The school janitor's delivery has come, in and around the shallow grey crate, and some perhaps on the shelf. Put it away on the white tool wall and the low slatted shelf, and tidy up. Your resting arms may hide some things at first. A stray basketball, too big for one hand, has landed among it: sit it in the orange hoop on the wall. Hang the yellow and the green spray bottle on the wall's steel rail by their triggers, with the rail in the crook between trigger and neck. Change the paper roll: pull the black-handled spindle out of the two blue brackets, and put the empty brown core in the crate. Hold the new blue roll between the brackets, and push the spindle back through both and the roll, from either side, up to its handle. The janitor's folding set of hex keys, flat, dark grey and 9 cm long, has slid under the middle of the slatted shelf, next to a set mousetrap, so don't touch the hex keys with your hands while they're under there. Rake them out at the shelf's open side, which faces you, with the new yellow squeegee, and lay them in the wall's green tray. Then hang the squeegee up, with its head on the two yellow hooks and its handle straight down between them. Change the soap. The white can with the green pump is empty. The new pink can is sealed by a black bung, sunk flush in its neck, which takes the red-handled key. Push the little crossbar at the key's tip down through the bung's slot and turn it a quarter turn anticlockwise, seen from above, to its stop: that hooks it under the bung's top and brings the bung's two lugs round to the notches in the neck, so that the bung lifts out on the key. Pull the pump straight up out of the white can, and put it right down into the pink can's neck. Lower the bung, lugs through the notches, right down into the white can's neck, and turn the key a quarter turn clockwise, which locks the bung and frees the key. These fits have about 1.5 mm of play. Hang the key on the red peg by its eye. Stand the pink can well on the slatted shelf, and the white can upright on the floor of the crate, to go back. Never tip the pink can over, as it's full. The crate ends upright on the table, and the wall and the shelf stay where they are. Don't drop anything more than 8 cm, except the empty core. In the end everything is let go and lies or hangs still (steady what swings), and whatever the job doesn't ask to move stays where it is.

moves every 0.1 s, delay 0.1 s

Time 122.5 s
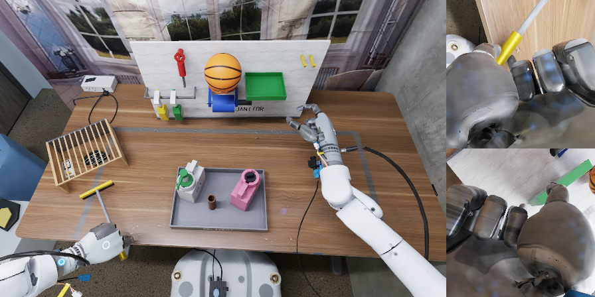C559 R554657376436542564429500429045e607640232 L414701287470586540578498563015e373597188

L486499532496502497490
L488500523
L495499510
hold
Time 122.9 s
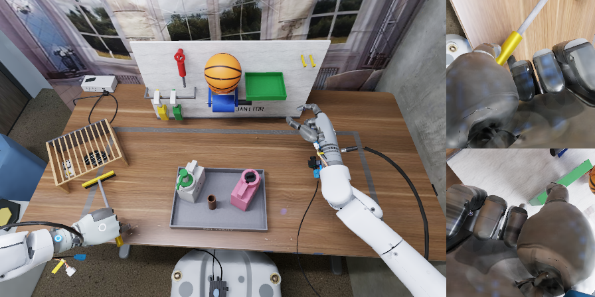C559 R554657376436542564429500429045e607640232 L410701296473589538579499561015e371597200

hold
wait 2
L492500515
L483500529
L477500538
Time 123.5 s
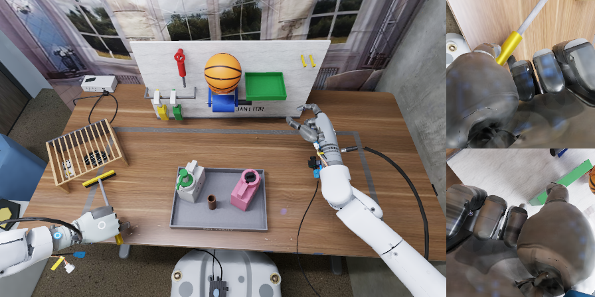C559 R554657376436542564429500429045e607640232 L408701301474589537579498561015e371597204

L477500538
L477501537500500500490e502508532
L477500537e501518528
L476499542e501524530
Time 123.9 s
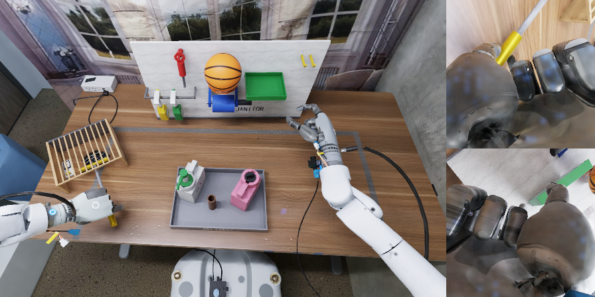C559 R554657376436542564429500429045e607640232 L400702312474590536579498561015e372598216

L473495551e502529536
L470494557e506542541
L469494563502500499490e511548549
L473493569502501498490e516547559
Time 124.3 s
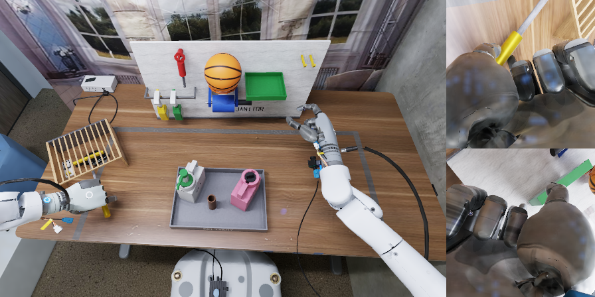C559 R554657376436542564429500429045e607640232 L390703322472589536579500561015e373606224

L478492572502501497490e520538569
L490491558502501497490e517524557
L501490541501501497490e512511539
L506492522496500495490
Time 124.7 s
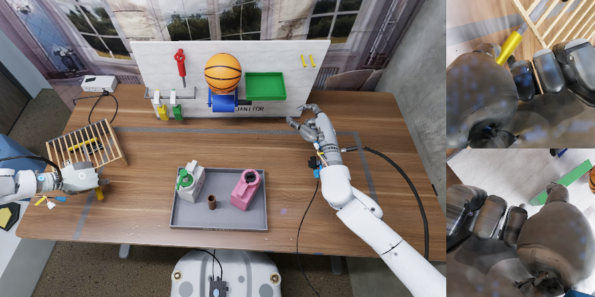C559 R554657376436542564429500429045e607640232 L385701339475589538580497560015e378616238

L501500507490500493490
L501500506494499495490
L502497507
L509499489
